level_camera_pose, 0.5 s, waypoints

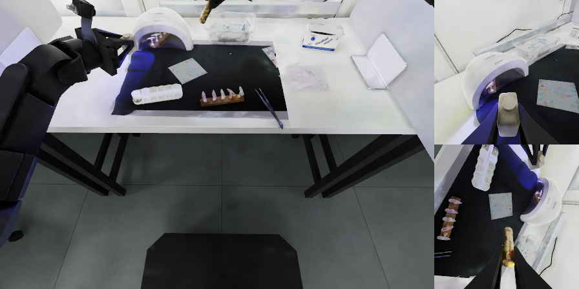R -8 177 420, -44 85 29, -46 -49 74, 14. L -227 293 469, 53 22 82, 81 15 -57, 20. Base. Camera 390, 0 86 50, 100 -1 0
R498544355456585529454451574014 L443573367553522582581515443020 B500500500

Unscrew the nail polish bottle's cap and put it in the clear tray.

R509546361467589530561496579000 L426577367549522584586505449008
